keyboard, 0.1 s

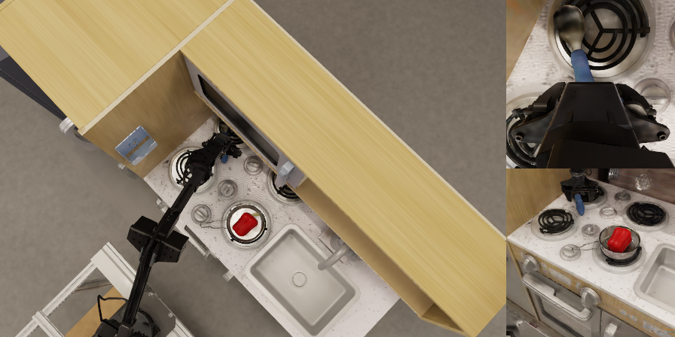R -75 1171 275, 9 96 27, 96 -1 -28, 50. Camera 1285, 0 98 19, 100 0 0

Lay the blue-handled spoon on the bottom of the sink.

> f7 w1
